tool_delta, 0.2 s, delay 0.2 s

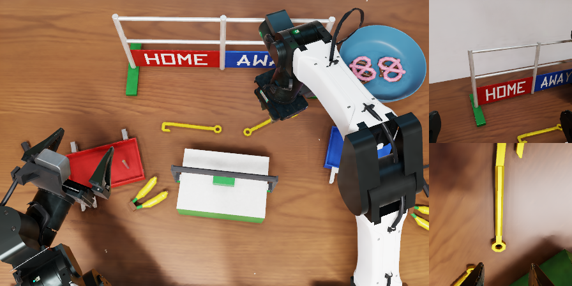R 114 821 359, -14 99 -8, 49 0 -87, 31. L -223 662 231, 36 3 93, 93 0 -36, 90. Camera 901, -1 94 33, 100 1 0

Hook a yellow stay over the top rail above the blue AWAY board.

R495493510499498502499 L500500500500500500500
